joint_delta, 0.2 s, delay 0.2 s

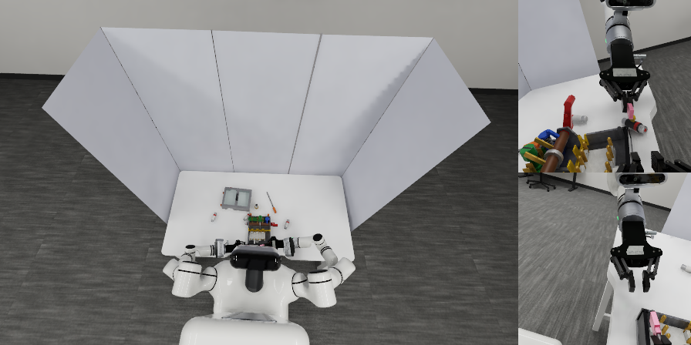R joints 15 100 -126 -57 117 58 -135, 238 -51 96, 2 84 -54, 95 16 28, 3. L joints -9 -109 116 34 -128 -71 157, 220 61 85, 22 -92 -34, -96 -14 -23, 18. Camera -82 -11 1504, 50 2 -87, 6 -100 1

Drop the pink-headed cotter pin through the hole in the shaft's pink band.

R531552522625534563439497 L500500500500500500500499
